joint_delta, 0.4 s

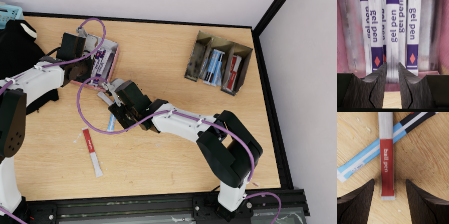R joints 44 114 67 -9 0 1, 317 3 18, 41 38 -83, 69 -73 0, 48. L joints -18 122 81 -12 1 -1, 476 150 28, 56 -19 -80, -31 -95 1, 17. Camera 2 0 853, 37 -16 -92, -6 -99 15

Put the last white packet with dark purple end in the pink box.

R500500500500500500485 L499495466581502503513
